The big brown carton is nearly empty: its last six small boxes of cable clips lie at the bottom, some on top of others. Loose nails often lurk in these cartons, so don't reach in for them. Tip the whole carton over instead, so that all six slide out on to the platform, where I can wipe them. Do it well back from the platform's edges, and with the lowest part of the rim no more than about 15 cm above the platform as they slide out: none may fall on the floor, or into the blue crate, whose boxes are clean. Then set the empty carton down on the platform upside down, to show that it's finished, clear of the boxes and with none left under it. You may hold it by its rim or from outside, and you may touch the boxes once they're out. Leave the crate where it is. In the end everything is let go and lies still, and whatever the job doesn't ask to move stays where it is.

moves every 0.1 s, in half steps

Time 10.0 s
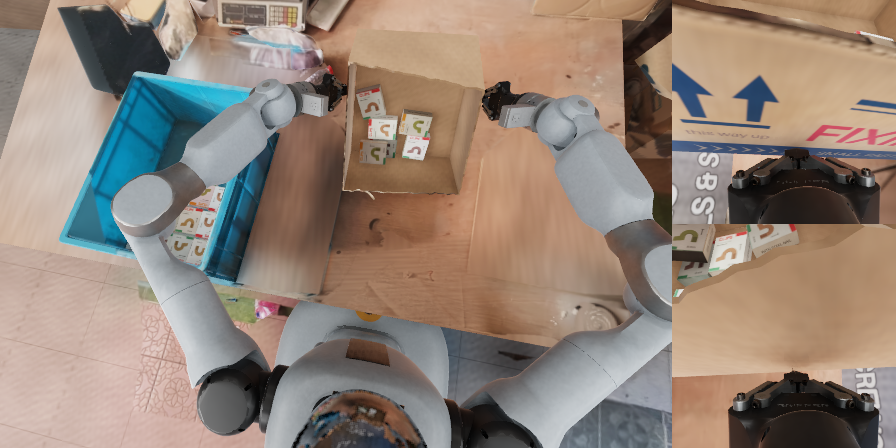C574 R580707397465563570503426568000e618641255 L501706407558556559490577436000e402642295

R428478386501484508500 L527466372500514488500
R430478384499486508500 L523472370498514488500
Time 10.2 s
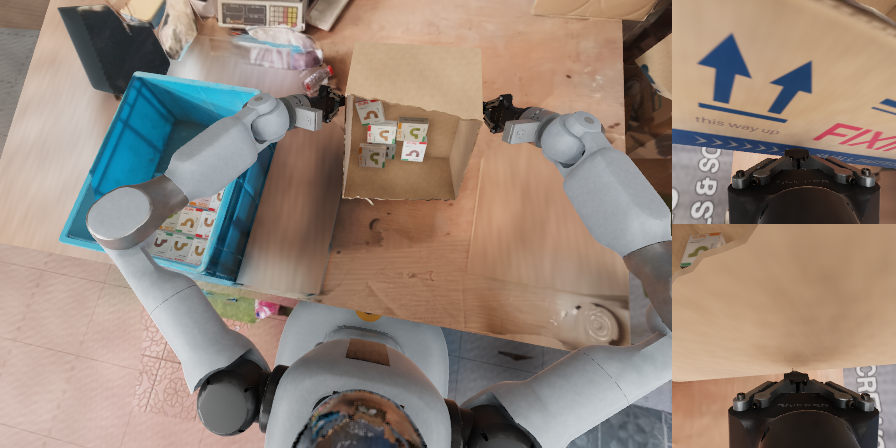C574 R579705387463562570503426567000e624640246 L500704397561554558492577436000e394641289

R431482382499486508500 L521474371498516490500
R434470383501486508500 L517466375498516490500
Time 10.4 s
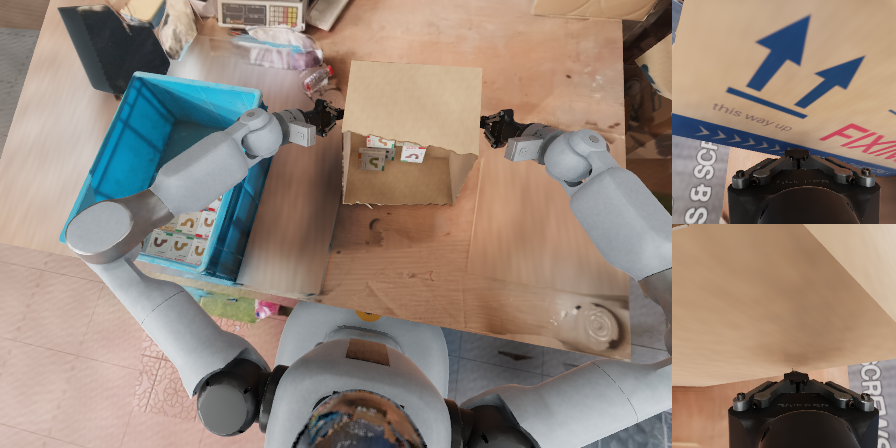C574 R577704376461562569504427568000e628639237 L498704386563554555492576436000e387641283

R434458387501488508500 L515454382500516490500
R445456390504488510500 L521444383505516491500
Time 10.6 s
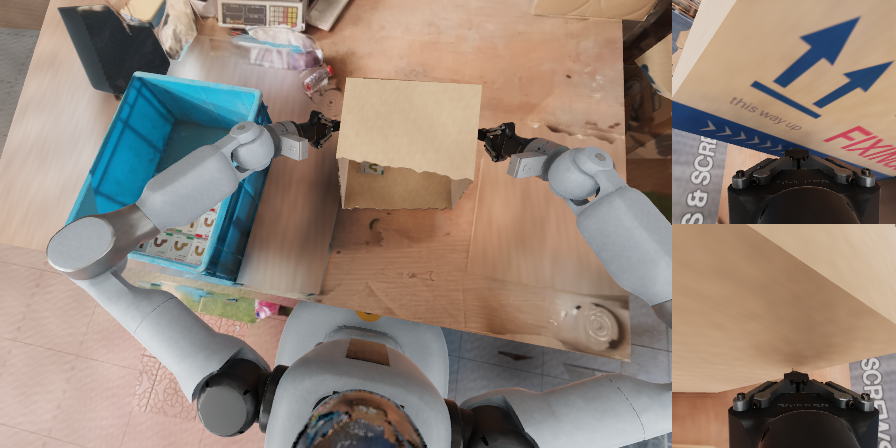C574 R575701366460561568504427568000e631640227 L496701376566553554491576436000e381641277

R451460389508486511500 L522444381507516491500
R457468390512486510500 L524450378510516490500
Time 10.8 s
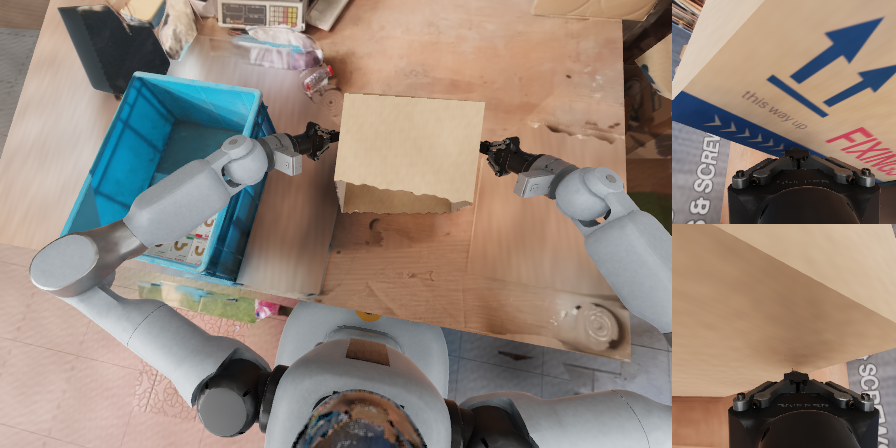C574 R574698356457557569505425566000e634642216 L495697366568550553491578438000e375642270

R457474390514488510500 L522460381511514492500
R458488394512488510500 L521472383509514492500
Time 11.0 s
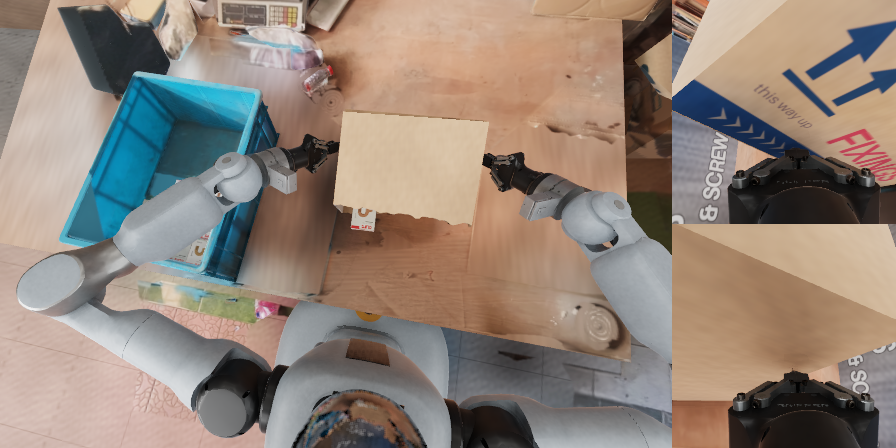C574 R573696346454552572506421561000e635646205 L495694357571546554492581442000e370644262

R460496395512488508500 L519482385509514494500
R461506399510488509500 L517492388509512494500
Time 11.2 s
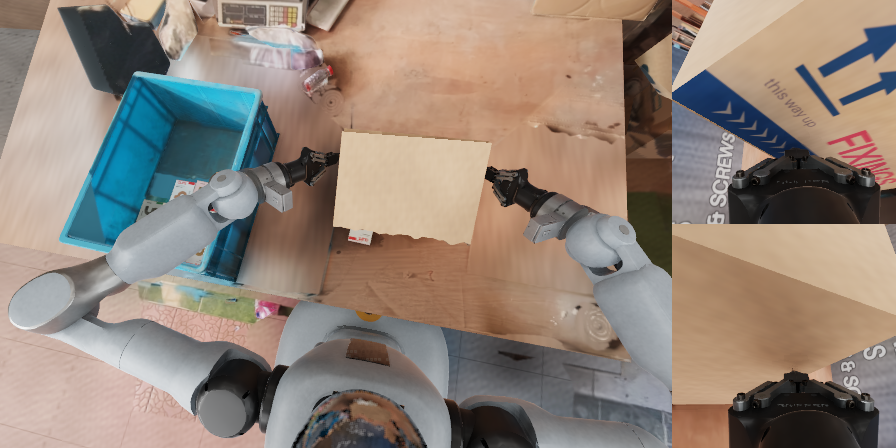C574 R573695338452548574507418557000e635650195 L494692348572542554492583445000e367647255

R463514403507490507500 L516500392507510495500
R463520413505490505500 L516506402504510497500
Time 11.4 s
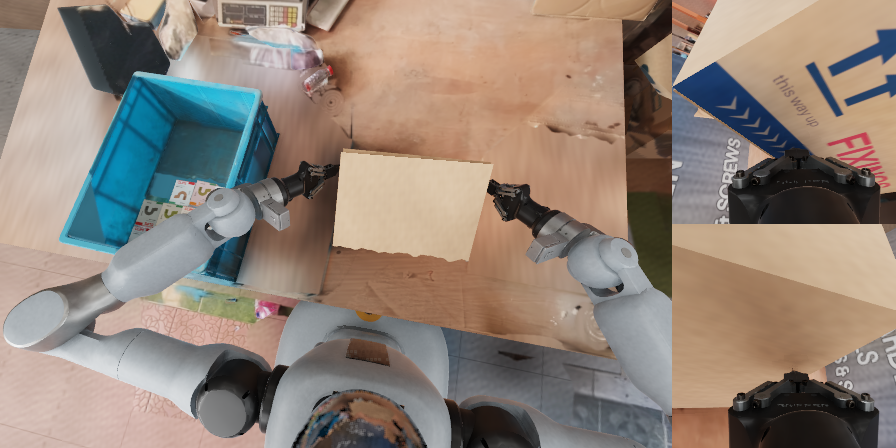C574 R572695330451544575508416554000e634654185 L494691340574539555493586449000e364650248

R462524421503490506500 L517512410502510498500
R462524433501490506500 L518514424500510498500
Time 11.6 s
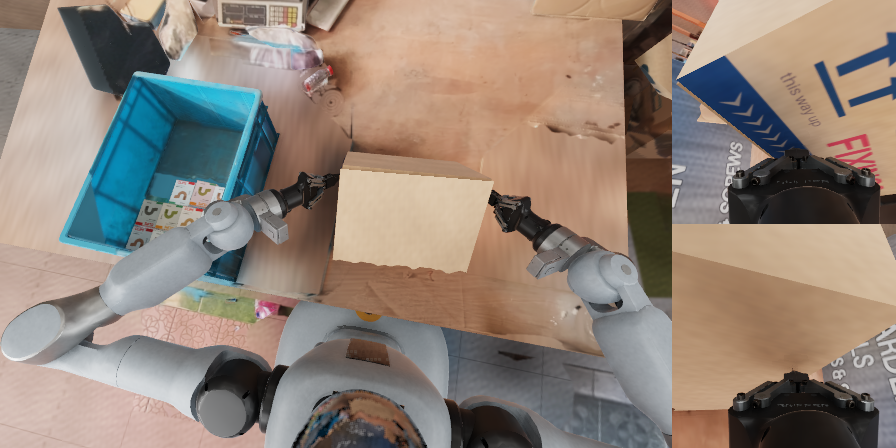C574 R572695325450541576509415552000e632656179 L493691335574538555493587451000e362652243

R464524443499490504500 L517516432498510498500
R465506461496490503500 L518500450498508498500
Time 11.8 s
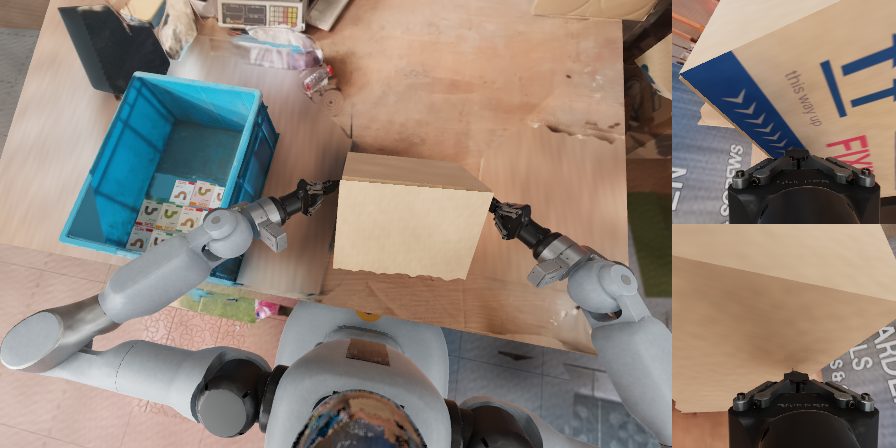C574 R572696322449540576509415552000e631657175 L493692331575537555493587451000e362653240

R465486475496490503500 L520484464496508499500
R466468490498490502500 L523468480498508498500
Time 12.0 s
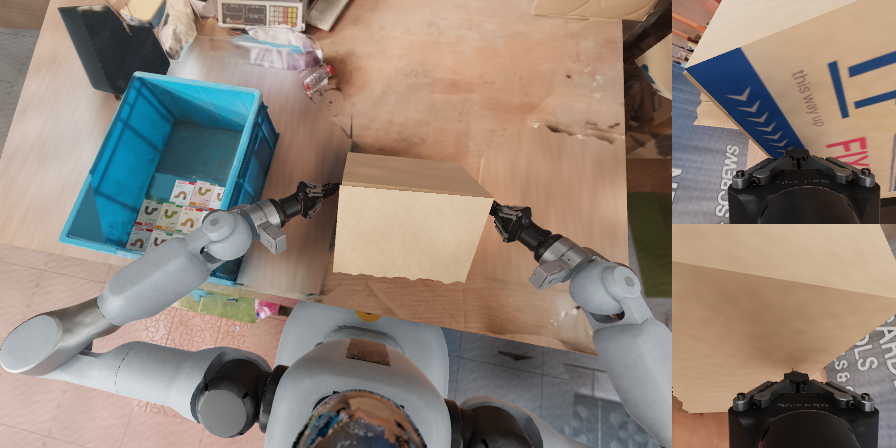C574 R572696320448542574509416554000e631658175 L493692330575539554492586449000e361653239

R467454499503490504500 L525452490502508498500
R470444513507490503500 L527444504506508497500
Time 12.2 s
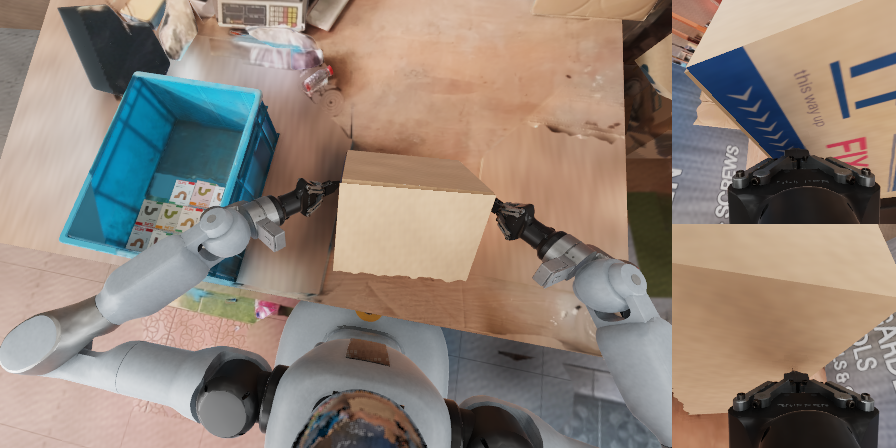C574 R572693322448542574510416554000e631658176 L493688331575539554492586449000e362652240

R471446521505490503500 L527444514506506497500
R471454533505488503500 L529454526506506497500
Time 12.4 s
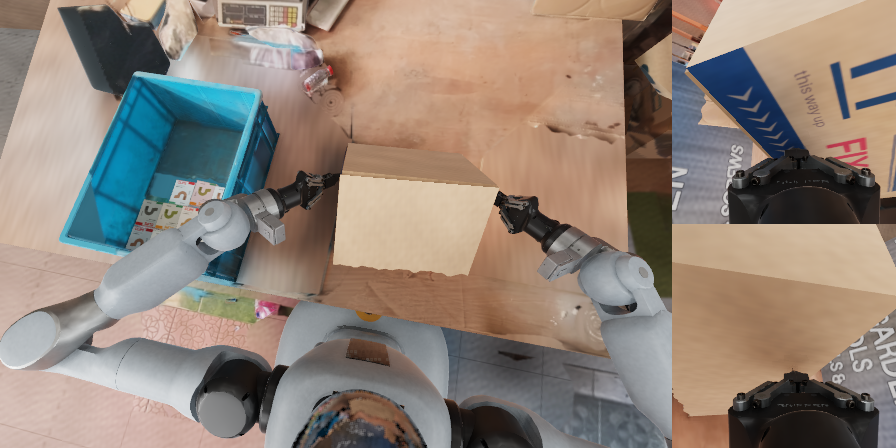C574 R572689325447541574510416553000e632656179 L494685335575538555493586450000e362651243

R475460543509490503500 L534460533506506497500
R474468551511490502500 L535468539510506496500
